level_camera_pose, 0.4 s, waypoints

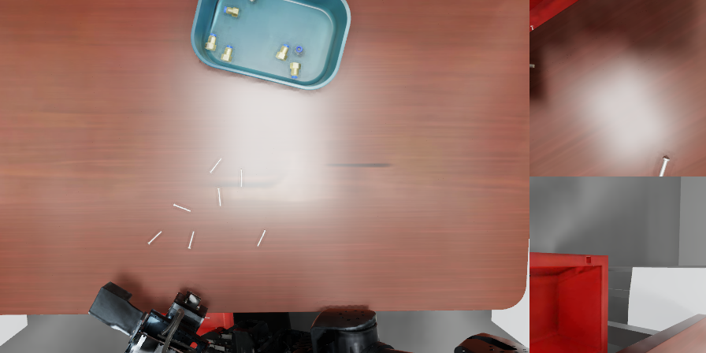R -104 916 -379, -87 49 -6, -8 -1 100, 4. L -125 841 -278, 3 100 6, 50 -7 86, 0. Camera 855, 1 100 -7, 100 -1 0
R474729155413549494492499600004 L469710180503600506550493586000

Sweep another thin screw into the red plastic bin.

R474729155413549494492499600000 L464710171502600505548494588000
